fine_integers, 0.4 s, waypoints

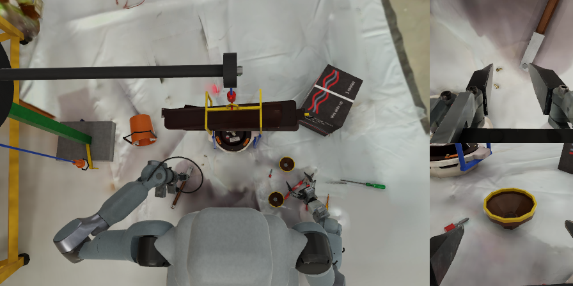R 244 -316 72, 83 41 -38, 45 -89 1, 101. L 234 233 151, 5 -28 -96, 11 96 -27, 36. Camera 127 -7 1591, 19 7 -98, 1 -100 -6
24416,-31624,7170,-23506,-5639,-15836,10100,23413,23283,15136,1597,30391,-4281,3627

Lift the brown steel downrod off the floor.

24414,-31645,7172,-23518,-5642,-15842,10103,23389,24538,10333,5131,30776,-1344,4032
